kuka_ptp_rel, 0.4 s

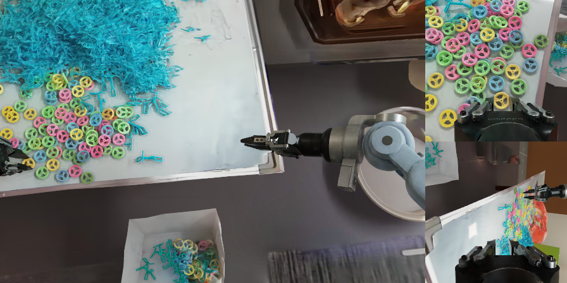R joints -20 32 -26 94 -44 41 -4, 498 -77 100, 28 86 -43, 3 44 90, 23. L joints 150 31 -97 -59 -36 3 63, 536 424 12, 9 -34 -94, -97 -25 0, 26. Camera 134 39 1158, 33 -4 -94, -11 -99 0

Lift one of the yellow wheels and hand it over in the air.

R: GRIP(22.4)
L: PTP_REL {A1 -2.08, A2 -1.00, A3 -0.11, A4 -1.28, A5 0.56, A6 1.10, A7 1.60}
L: GRIP(19.2)
